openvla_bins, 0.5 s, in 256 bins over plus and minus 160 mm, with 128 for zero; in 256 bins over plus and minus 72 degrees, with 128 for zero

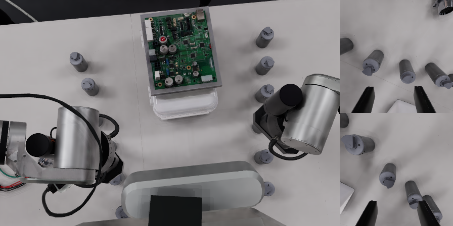R 229 44 831, -1 18 98, 68 72 -13, 54. L -146 97 821, 0 18 98, -61 -78 14, 54. Camera 944, 0 -18 -98

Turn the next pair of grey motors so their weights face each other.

128 120 140 128 128 128 158 126 120 140 128 128 128 157
